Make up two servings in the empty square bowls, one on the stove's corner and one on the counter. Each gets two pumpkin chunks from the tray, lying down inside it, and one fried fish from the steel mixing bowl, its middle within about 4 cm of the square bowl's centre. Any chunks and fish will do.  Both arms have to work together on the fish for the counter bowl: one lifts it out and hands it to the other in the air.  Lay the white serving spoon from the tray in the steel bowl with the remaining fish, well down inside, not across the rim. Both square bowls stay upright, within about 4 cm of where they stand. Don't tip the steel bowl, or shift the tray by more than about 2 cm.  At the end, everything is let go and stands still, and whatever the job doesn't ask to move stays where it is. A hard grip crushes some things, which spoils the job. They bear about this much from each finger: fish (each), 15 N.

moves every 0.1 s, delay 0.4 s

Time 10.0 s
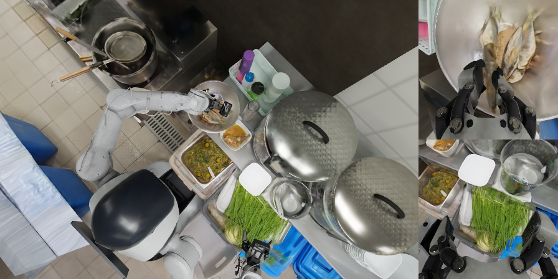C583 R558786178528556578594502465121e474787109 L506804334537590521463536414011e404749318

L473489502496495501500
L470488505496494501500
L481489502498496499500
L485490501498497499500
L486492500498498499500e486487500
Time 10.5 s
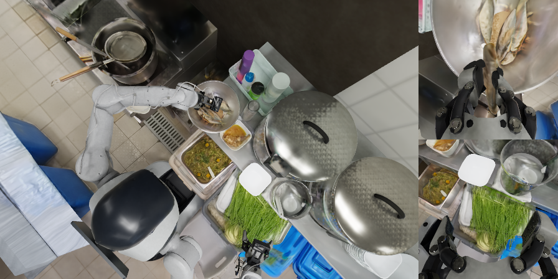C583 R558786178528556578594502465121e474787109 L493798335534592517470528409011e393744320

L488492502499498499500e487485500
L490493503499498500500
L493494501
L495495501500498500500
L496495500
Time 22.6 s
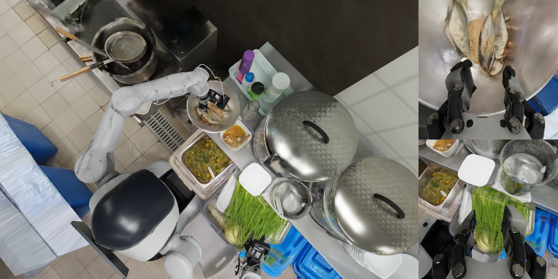C583 R558786178528556578594502465044e472779104 L499811332520596481454492411048e415736316

Re499495497 L499513500501501500500
L498516499
L499516498
L499517499
L499517500
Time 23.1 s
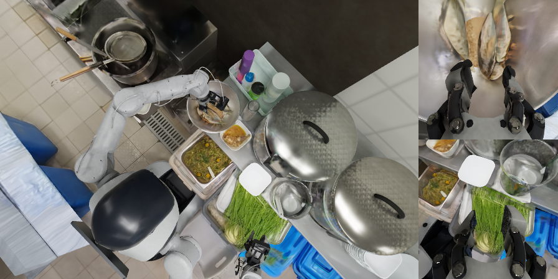C583 R558785178529555578594502465044e471778103 L499816332520596481454492411048e415738316

L499517499
L499512499
L499512499
L499514500500501500500
L498516499
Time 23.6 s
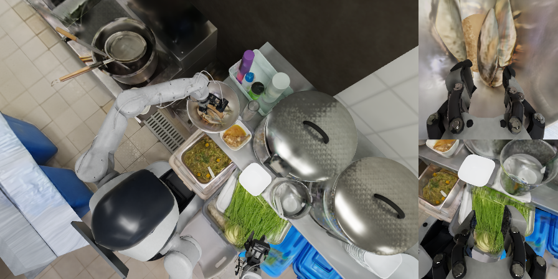C583 R558785178528556578594502465044e471778103 L499824333520596482454493412048e417742315

L498516499
L499516499
L499513499
L499513499
L499514499
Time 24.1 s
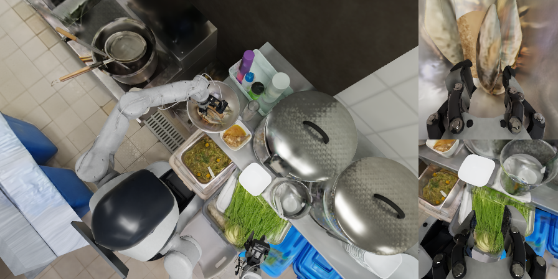C583 R558785178528556578594502465044e471778103 L499831333520596482453493412048e418746314

L498513498
L497509498
L497506498
L497504498500501501495
L497504499500501501495
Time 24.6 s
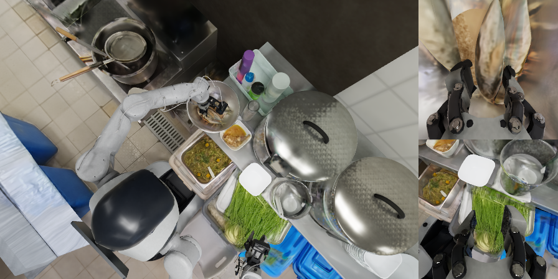C583 R558785178528556578594502465044e471778103 L499836333520596482453493412048e419748313

L497504499499501501494
L498504499500500501494
L498503499500500501494
L498502499500500501494
L498502500500500501494
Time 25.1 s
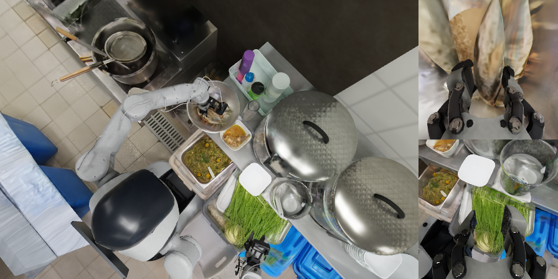C583 R558785178528556578594502465044e471778103 L499837332520596481453493412044e420749312

L498502500500500500495
L498502500500500500507
L498501500
L498501500
L499500500
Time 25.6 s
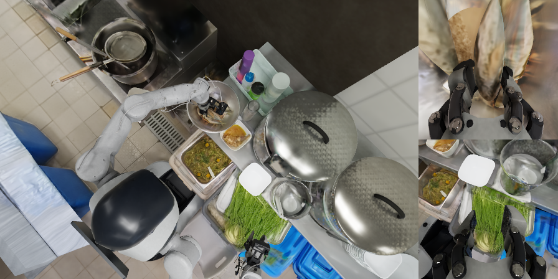C583 R558785178528556578594502465044e471778103 L499837332520596481453493412041e420749312

L499498500
L499495501
L500492501
L502487502
L503483502e501488502
L504481503
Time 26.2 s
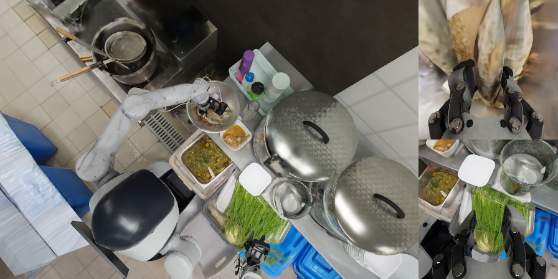C583 R558785178528556578594502465044e471778103 L499837332519596481453492412041e420749313

L502481504
L502481503
L503481502
L503481502
L503486502
